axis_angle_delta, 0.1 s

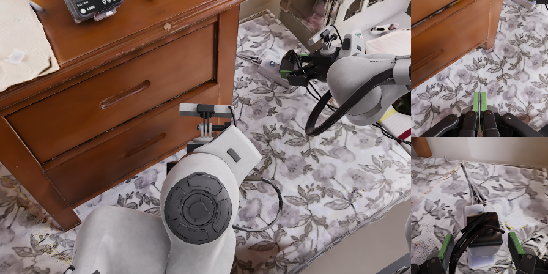R 643 -477 68, 79 27 -55, 32 -95 -1, 74. L 382 -54 275, 50 -29 -82, -49 -87 1, 0. Camera 85 107 924, 46 -25 -85, -48 -88 0

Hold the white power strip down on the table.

right position: 0.2 -0.1 -0.1; rotation: -0.31 -0.94 -0.17 0.2; gripper: 7.5
left rotation: 0.57 -0.66 0.50 0.1; gripper: 0.0
